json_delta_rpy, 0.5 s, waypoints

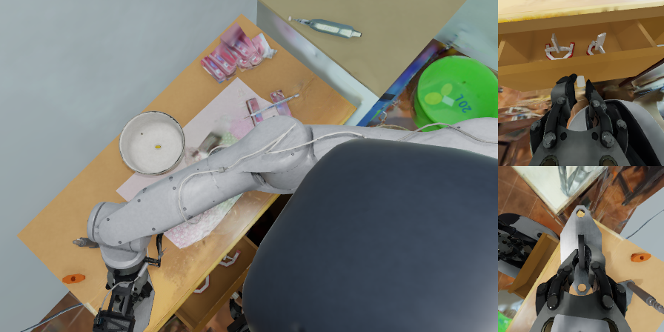R 329 277 199, -30 59 -75, 89 45 0, 11. L 141 150 34, 88 -21 -42, -23 -97 0, 14. Camera 198 25 1087, 12 -16 -98, -80 -59 0

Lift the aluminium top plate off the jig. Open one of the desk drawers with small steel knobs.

{"right": {"position": {"x": -0.4, "y": 0.2, "z": 0.0}, "rotation": {"roll": -0.1, "pitch": -0.1, "yaw": 0.1}, "grip": 0.00}, "left": {"position": {"x": -38.7, "y": 3.7, "z": 0.0}, "rotation": {"roll": 0.0, "pitch": 0.0, "yaw": -0.2}, "grip": 0.00}}
